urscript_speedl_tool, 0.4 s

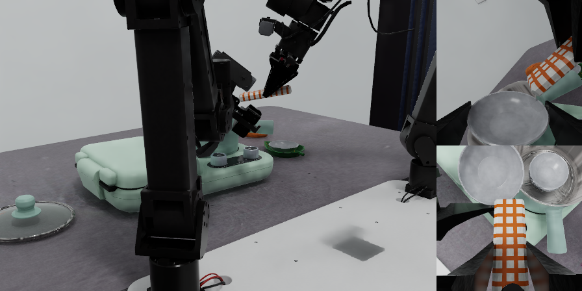R 101 155 958, -48 88 5, 11 0 99, 33. L 11 168 942, 12 2 99, 81 57 -11, 78. Camera 361, 0 27 96, 100 0 0

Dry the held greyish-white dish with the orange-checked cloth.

speedl(in_tool([-0.095, 0.030, -0.051, -0.03, 0.02, 0.03]), a=5) # right
rq_move(194) # right
speedl(in_tool([0.002, 0.000, 0.000, 0.00, 0.01, 0.00]), a=5) # left
rq_move(65) # left
